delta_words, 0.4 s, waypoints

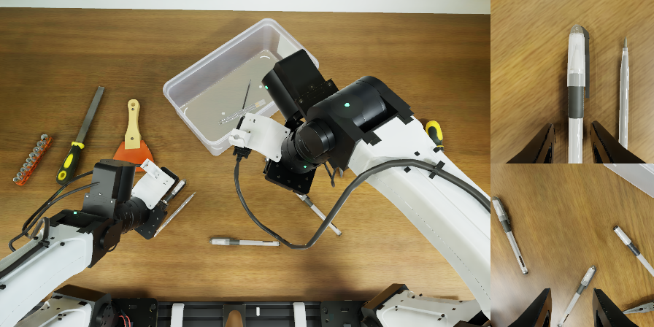R 63 549 200, -23 97 10, 35 -1 94, 29. L -172 729 185, 27 88 39, 81 1 -59, 26. Camera 747, 1 93 36, 100 -1 0

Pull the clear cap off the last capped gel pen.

R right 0 open 1 L right 1 down 4 near 2 tipnear 1 cw 1
